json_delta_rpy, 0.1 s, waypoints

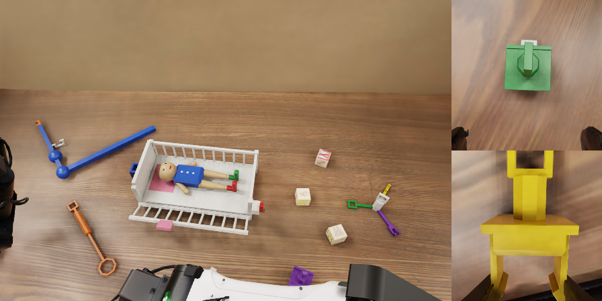R 80 75 36, -12 6 -99, -39 -92 -1, 38. L 247 505 84, -19 46 -87, 93 37 -1, 68. Camera 7 -5 703, 60 6 -80, 5 -100 -4

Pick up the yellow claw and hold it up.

{"right": {"position": {"x": 2.8, "y": 2.9, "z": 20.3}, "rotation": {"roll": 0.2, "pitch": -0.1, "yaw": 0.0}, "grip": 0.29}, "left": {"position": {"x": -8.1, "y": -22.1, "z": 8.8}, "rotation": {"roll": -2.2, "pitch": -1.0, "yaw": -4.9}, "grip": 0.70}}
